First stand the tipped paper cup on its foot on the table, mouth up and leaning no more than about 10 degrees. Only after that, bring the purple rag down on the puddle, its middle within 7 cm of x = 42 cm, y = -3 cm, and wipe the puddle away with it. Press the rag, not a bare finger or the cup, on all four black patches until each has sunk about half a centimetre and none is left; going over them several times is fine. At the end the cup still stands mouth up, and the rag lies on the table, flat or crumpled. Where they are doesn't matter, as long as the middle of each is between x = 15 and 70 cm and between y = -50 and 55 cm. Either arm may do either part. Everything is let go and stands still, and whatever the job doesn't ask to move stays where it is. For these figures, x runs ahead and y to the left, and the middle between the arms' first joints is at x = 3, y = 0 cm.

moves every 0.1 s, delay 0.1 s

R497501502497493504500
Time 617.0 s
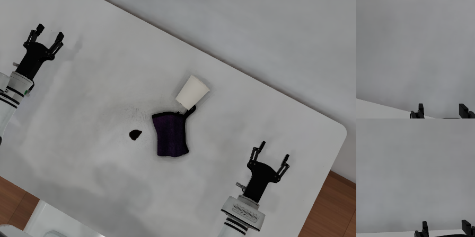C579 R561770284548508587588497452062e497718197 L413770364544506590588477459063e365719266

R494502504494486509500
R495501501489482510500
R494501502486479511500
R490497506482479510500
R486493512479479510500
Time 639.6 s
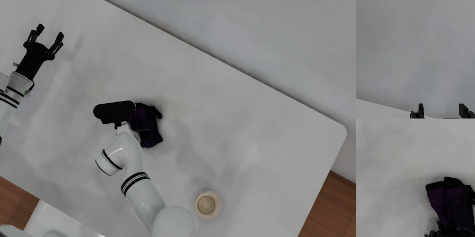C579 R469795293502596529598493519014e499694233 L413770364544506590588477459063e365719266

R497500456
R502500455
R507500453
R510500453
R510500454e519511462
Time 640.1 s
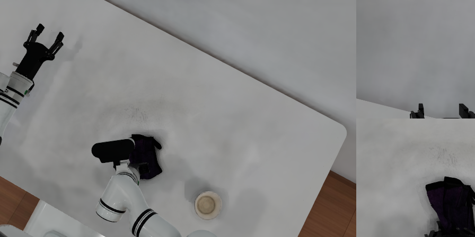C579 R470794271501596529598493520014e510697221 L413770364544506590588477459063e365719266

R508500466e513511466
R505501474
R502500488
R501500495
hold
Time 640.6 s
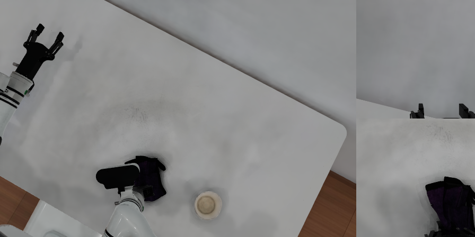C579 R472794260501596528598493520014e515699211 L413770364544506590588477459063e365719266

hold
hold
R500500499500500500540
R500500500500500500540
R500500500500500500540
R500500500500500500521
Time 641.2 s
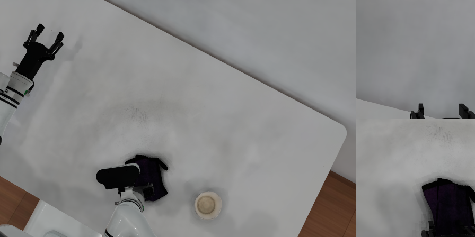C579 R472794260501596528598493520054e515699211 L413770364544506590588477459063e365719266

R500499500500500500507e500504495
R500498500e500504494
R498486496
R497474495
R499463495
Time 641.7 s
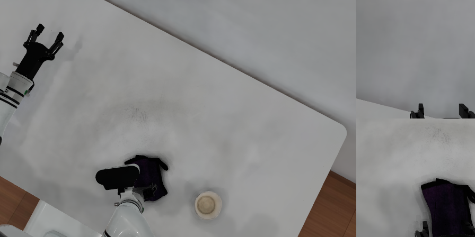C579 R472787259501596528598493519061e516698210 L413770364544506590588477459063e365719266

R501457495
R501466496
R502477498e503495500
R501489498e501501497
R499498498
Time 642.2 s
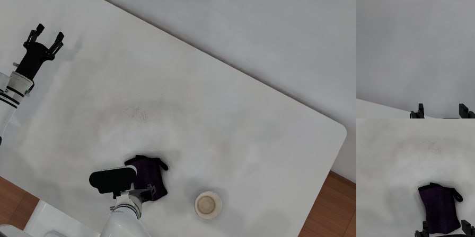C579 R473774258502596529598492519061e519693211 L413770364544506590588477459063e365719266

R498501498
R498501499
R498501499
R498501499
R498501499
R498501499
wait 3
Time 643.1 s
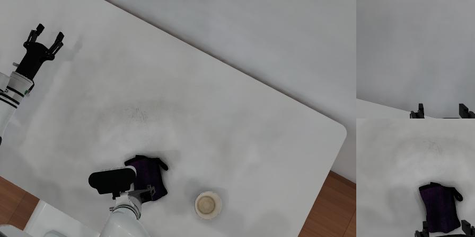C579 R472774257501596528598493520061e518694211 L413770364544506590588477459063e365719266

hold
hold
hold
hold
hold
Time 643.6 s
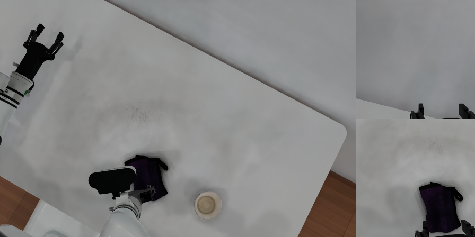C579 R472774257501596528598493520061e518694211 L413770364544506590588477459063e365719266

hold
hold
hold
hold
hold
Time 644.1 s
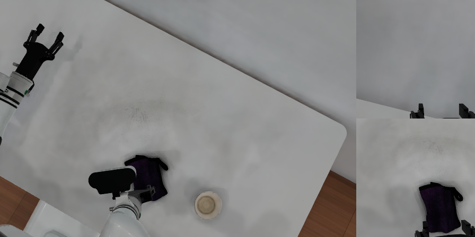C579 R472774257501596528598493520061e518694211 L413770364544506590588477459063e365719266

hold
hold
hold
hold
hold
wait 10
done
